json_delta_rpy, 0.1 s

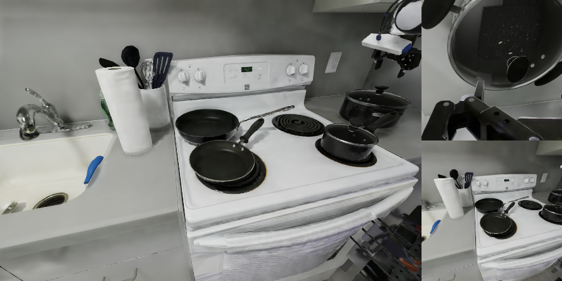R 487 -409 226, 5 -44 -90, 95 -24 18, 89. Camera 202 581 373, 74 -40 -53, -49 -87 -2

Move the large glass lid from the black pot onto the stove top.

{}
